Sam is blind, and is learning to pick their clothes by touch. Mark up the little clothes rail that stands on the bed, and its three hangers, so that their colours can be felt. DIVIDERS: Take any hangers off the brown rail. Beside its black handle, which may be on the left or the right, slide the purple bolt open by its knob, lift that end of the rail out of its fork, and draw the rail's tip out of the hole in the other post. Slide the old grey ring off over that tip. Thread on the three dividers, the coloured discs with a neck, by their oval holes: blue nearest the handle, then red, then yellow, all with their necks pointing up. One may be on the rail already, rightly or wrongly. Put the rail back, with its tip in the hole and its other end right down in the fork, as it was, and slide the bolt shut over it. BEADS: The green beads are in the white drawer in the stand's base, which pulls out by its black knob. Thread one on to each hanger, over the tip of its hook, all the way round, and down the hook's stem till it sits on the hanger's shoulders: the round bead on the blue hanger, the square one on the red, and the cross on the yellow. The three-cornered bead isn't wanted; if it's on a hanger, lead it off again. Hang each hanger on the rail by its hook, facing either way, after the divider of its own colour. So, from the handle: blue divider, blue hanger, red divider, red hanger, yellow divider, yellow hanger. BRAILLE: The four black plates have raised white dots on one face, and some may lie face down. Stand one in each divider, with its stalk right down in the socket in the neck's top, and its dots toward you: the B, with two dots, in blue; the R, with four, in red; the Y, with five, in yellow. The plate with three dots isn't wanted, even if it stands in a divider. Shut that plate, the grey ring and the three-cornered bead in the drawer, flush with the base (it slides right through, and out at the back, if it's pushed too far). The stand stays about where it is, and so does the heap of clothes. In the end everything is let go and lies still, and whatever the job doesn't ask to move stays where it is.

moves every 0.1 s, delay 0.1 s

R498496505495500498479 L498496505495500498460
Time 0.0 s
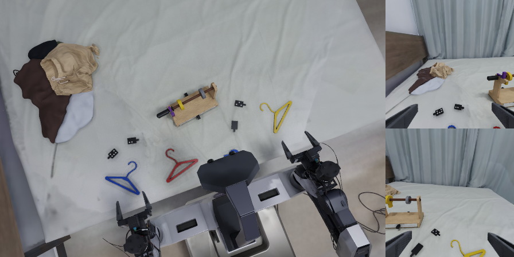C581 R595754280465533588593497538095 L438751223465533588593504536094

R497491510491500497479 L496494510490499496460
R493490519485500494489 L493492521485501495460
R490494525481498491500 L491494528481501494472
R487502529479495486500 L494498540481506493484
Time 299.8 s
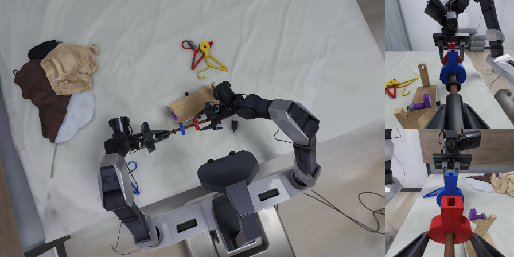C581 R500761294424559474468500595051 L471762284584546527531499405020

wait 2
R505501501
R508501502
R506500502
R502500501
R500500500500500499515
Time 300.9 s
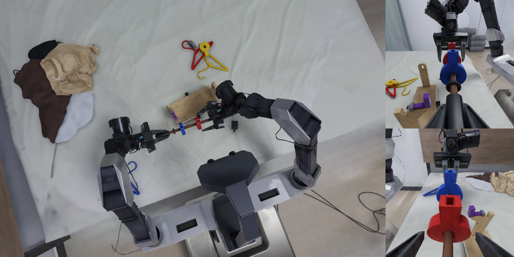C581 R503762295424560474468500595064 L471762284584546527531499405020

hold
hold
R499492499500500499479
R498485499500500499479
R493479497501500498488
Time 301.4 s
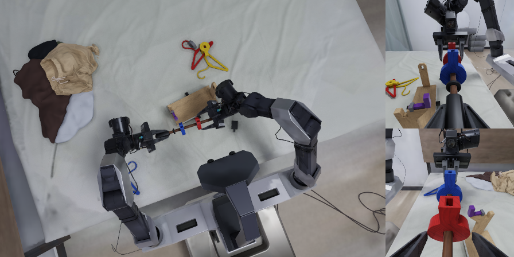C581 R503761295425561474468501595053 L471762284584546527531499405020

R487475496502500497493
R480472494503499498493 L499502500
R474470491503499500493 L499505500
R470472489502498500490 L499506499
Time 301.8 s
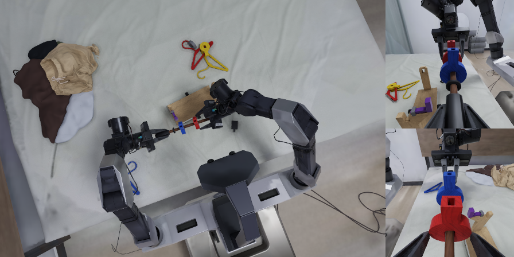C581 R500755294432569476469503595051 L471760284585544528531501405020

R468475488502498500490 L500505499
R469483489502498502490 L501504499
R473490489501498503490 L501503499
R480492491500498504490 L502501499
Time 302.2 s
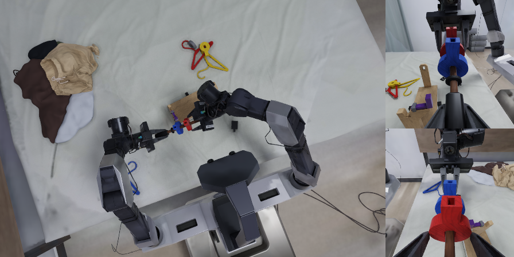C581 R492751292437574478469502595051 L470761284584546528531500405020

R486490493500498506490 L502499500
R489488495500498506490 L503498500
R491487495500499506490 L503498500
R491487496500499506490 L502498500
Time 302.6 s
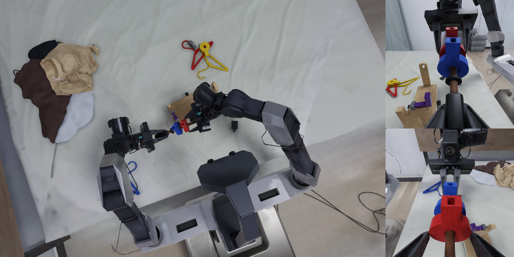C581 R490752291437575478469502595051 L470762284584546527531499405020

R491487496500499506490 L502499500
R491488496500499505490 L502499500
R491488496500499506490 L502499500
R491488496500499506490
